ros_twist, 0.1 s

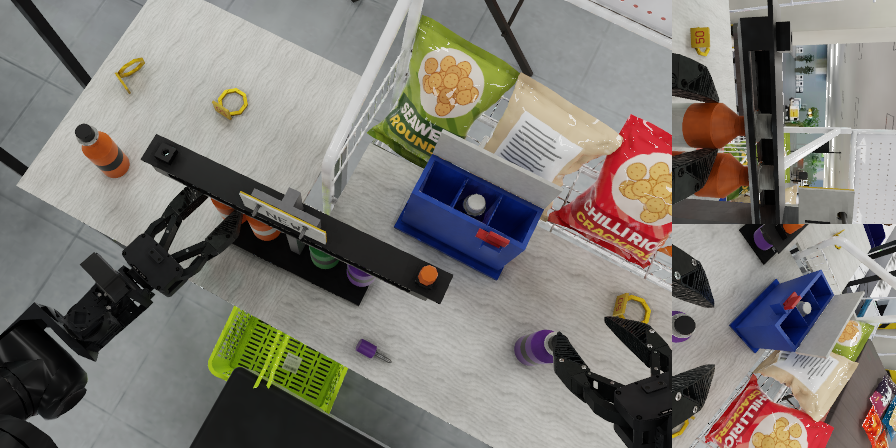R 416 -205 209, 51 49 -71, 70 -72 1, 61. L 384 292 115, 96 -27 -2, -27 -96 1, 46. Camera 208 27 975, 23 12 -96, 46 -89 0

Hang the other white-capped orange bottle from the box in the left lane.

right_twist: {linear: {x: 0.000, y: 0.000, z: 0.000}, angular: {x: 0.00, y: 0.00, z: 0.00}}
right_gripper: {position: 0.062}
left_twist: {linear: {x: -0.010, y: 0.010, z: 0.000}, angular: {x: 0.00, y: 0.08, z: 0.00}}
left_gripper: {position: 0.059}
